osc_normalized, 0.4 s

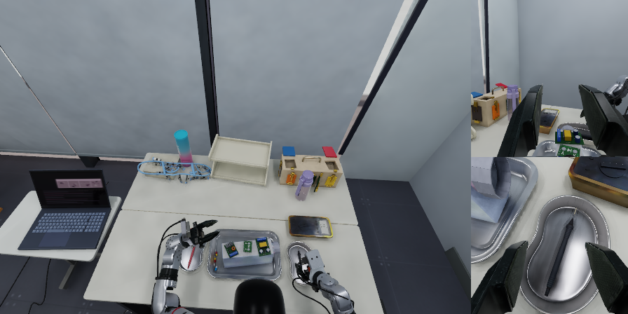R 270 -198 84, 71 28 -65, 36 -93 -1, 55. L 311 137 269, 24 -88 42, -96 -26 1, 37. Camera -75 47 1052, 68 3 -73, 5 -100 0

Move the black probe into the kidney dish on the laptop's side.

[-0.025, -0.036, -0.080, -0.008, 0.009, -0.162, -0.38, 0.000, 0.000, 0.000, 0.000, 0.000, 0.000, 0.13]
